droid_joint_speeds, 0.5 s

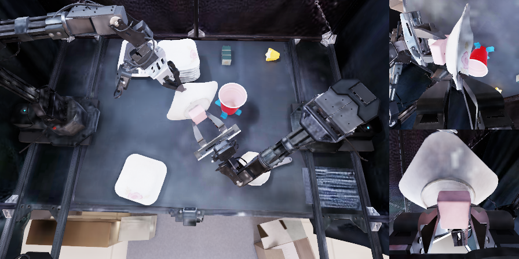R joints 34 29 22 -101 99 129, -48 -22 198, 77 59 25, -55 81 -21, 35. L joints 10 -6 6 -21 62 165, 2 33 281, -25 -51 -83, 82 35 -46, 7. Camera -314 -22 805, 35 2 -94, 3 -100 -1

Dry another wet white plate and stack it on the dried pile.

[-0.09, -0.03, 0.06, -0.07, -0.05, 0.06, 1.00, 0.01, 0.00, -0.01, 0.00, 0.01, 0.00, 1.00]
